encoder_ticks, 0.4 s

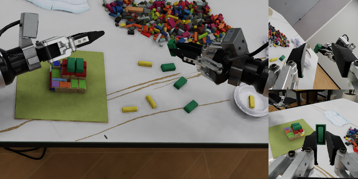R joints 69 19 -127 74 95 18 -58, 582 -368 153, 58 77 -27, 81 -59 4, 16. L joints 5 -70 36 -76 -105 12 21, 599 -202 169, 30 -94 18, -66 -6 75, 43. Camera -15 -13 854, 55 -28 -78, -16 -96 23
2836,2262,599,2887,3130,2258,1391,16,2104,1247,2458,1183,850,2182,2289,43

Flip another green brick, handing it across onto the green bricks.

2557,2326,782,2820,3356,2513,1268,0,2236,1164,2377,1014,685,2015,2004,45
